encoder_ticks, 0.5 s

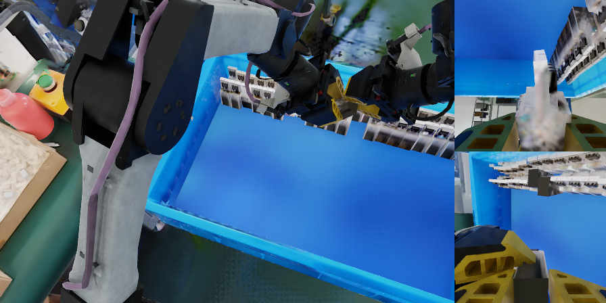R joints 12 125 81 -21 -40 26, 437 -26 219, 17 69 -70, -1 -71 -70, 23. L joints -15 133 92 -36 43 -111, 423 -1 202, -1 -70 -72, 100 1 -3, 28. Camera 56 14 745, 40 25 -88, 28 -95 -14
2187,3469,2965,1805,1597,2344,23,1875,3558,3091,1642,2535,782,28

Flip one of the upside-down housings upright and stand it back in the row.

2187,3470,2967,1799,1593,2346,37,1877,3561,3092,1642,2535,785,0
